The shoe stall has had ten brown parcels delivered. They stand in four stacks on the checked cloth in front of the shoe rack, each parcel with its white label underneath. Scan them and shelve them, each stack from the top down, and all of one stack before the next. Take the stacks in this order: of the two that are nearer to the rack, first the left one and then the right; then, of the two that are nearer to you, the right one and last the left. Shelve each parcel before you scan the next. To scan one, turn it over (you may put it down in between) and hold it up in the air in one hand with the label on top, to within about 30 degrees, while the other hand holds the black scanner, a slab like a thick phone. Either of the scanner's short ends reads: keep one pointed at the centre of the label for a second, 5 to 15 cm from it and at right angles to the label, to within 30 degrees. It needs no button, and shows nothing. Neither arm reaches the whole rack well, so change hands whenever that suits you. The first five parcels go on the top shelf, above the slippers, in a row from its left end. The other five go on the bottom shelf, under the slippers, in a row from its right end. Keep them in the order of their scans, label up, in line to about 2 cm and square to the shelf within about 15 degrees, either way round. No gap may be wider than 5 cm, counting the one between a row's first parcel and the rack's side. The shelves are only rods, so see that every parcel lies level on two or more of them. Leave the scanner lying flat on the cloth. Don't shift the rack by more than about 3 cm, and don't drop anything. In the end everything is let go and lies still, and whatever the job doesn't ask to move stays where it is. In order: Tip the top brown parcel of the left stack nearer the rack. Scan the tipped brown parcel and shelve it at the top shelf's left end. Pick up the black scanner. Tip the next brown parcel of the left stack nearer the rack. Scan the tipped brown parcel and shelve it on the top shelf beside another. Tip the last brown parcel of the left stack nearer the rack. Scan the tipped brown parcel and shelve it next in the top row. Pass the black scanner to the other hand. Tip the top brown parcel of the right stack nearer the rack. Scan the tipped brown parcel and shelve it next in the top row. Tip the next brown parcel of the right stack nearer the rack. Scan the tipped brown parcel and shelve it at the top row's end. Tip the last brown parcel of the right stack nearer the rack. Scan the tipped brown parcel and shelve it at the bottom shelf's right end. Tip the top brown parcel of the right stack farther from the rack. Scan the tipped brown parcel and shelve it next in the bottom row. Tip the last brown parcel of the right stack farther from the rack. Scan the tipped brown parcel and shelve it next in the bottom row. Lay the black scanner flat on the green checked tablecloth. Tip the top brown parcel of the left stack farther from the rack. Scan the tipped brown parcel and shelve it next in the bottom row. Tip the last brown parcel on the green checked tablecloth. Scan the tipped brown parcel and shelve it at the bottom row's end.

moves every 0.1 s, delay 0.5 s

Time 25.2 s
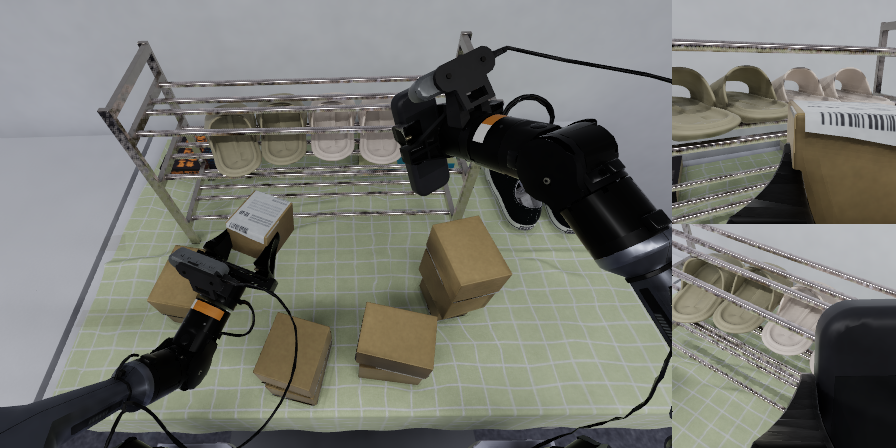C555 R521586358457547577585492553062 L462627339540484591592500460066

R466492501504495507490
R460489500505494508490
R470493500503496506490
R470493498503496506490
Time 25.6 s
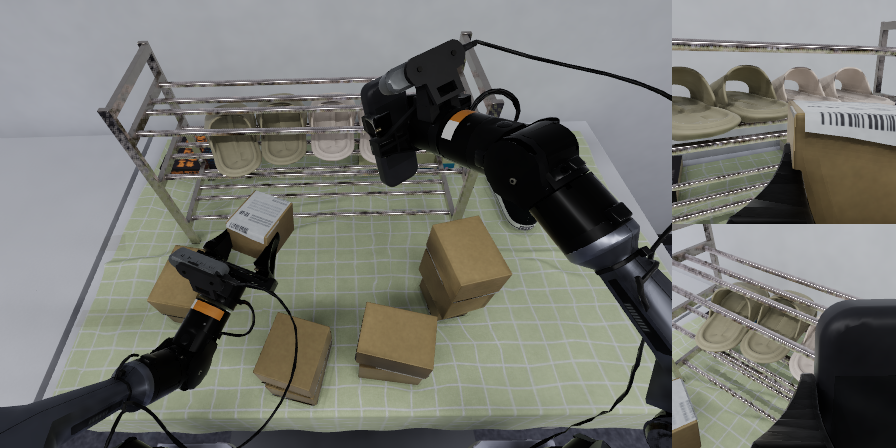C555 R510582359449539577582495557062 L462627339540485591592500460066

R467491496503495507490
R461489495504494509490
R471492496503496506490
R470492494503495507490
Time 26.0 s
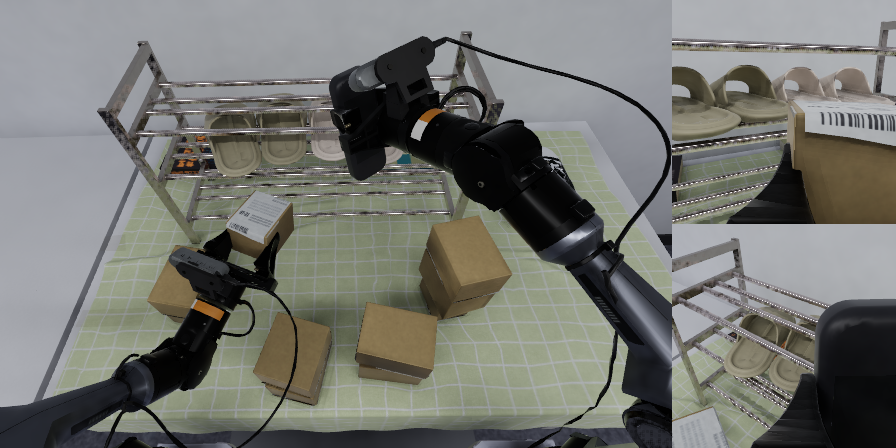C555 R499579359442531575579498561062 L462627339540485591592500460066

R467491492503494508490
R462489490504494509490
R472493492502495507490
R474494491501495507490
